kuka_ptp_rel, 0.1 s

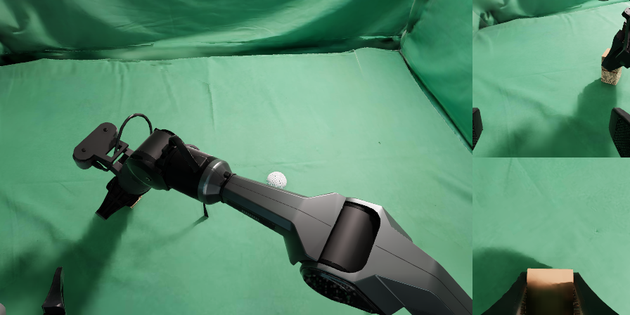R joints 55 146 -132 1 46 -4, 356 218 51, 31 45 -83, 82 -57 0, 29. L joints -2 0 0 19 22 -4, 170 321 131, 96 8 -28, 2 -98 -20, 100. Camera 25 33 594, 58 -4 -82, -7 -100 0

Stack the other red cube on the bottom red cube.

R: PTP_REL {A1 0.03, A2 0.07, A3 -0.15, A4 -0.21, A5 0.11, A6 0.01}
R: GRIP(24.5)
